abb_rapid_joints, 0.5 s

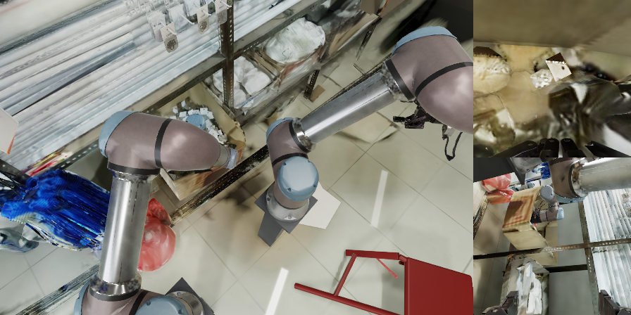R joints -39 -47 73 -39 -66 -76, -82 -737 396, 88 43 -22, 25 -3 97, 87. L joints 31 -33 96 -154 -90 -55, 440 -225 20, 1 0 -100, 7 100 0, 0. Camera -88 97 1160, 33 -34 -88, -72 -69 0
T_ROB_R: MoveAbsJ [-39.0,-47.2,72.9,-39.4,-66.1,-75.8], vmax, fine, tool0;
T_ROB_R: g_MoveTo 87.3;
T_ROB_L: MoveAbsJ [30.7,-32.7,96.2,-153.6,-89.6,-54.6], vmax, fine, tool0;
T_ROB_L: g_MoveTo 0.0;

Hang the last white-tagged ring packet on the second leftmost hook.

T_ROB_R: g_MoveTo 87.6;
T_ROB_L: MoveAbsJ [30.3,-32.4,95.4,-152.9,-89.6,-55.1], vmax, fine, tool0;
T_ROB_L: g_MoveTo 0.3;
